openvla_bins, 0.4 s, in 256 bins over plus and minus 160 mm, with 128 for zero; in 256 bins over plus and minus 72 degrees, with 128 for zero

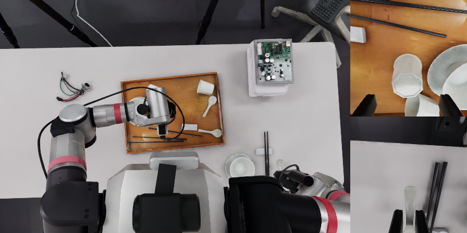R 488 266 1035, 1 5 100, -100 7 0, 13. L -56 -24 1003, 0 4 100, -100 6 0, 78. Camera 1106, 0 -5 -100

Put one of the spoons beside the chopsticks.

130 131 152 128 128 130 0 128 128 128 128 128 128 221
